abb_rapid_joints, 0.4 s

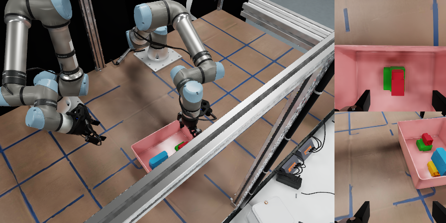R joints 54 -98 125 -98 -49 -120, 440 -311 196, 18 68 -71, 97 -25 0, 88. L joints -109 -132 -60 -79 91 -105, 680 3 146, -1 3 -100, 100 -8 -1, 88. Camera 1143 -543 1172, -48 42 -77, 65 76 1
T_ROB_R: MoveAbsJ [53.6,-97.7,125.5,-98.2,-48.7,-119.6], vmax, fine, tool0;
T_ROB_R: g_MoveTo 87.6;
T_ROB_L: MoveAbsJ [-109.4,-131.9,-59.7,-78.9,91.4,-104.8], vmax, fine, tool0;
T_ROB_L: g_MoveTo 87.6;

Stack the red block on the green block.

T_ROB_R: g_MoveTo 87.4;
T_ROB_L: MoveAbsJ [-109.4,-131.8,-59.2,-79.4,91.4,-104.7], vmax, fine, tool0;
T_ROB_L: g_MoveTo 87.4;
